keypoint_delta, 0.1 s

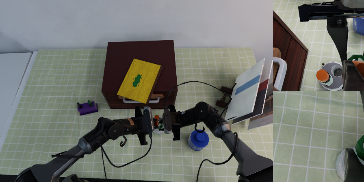R 45 780 251, -63 77 4, -6 -11 99, 24. L 14 724 244, 71 65 28, 12 28 -95, 21. Camera 945, -7 88 48, 100 8 0

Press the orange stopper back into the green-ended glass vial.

R500500500498497523501503476 L503502501497495522503506481
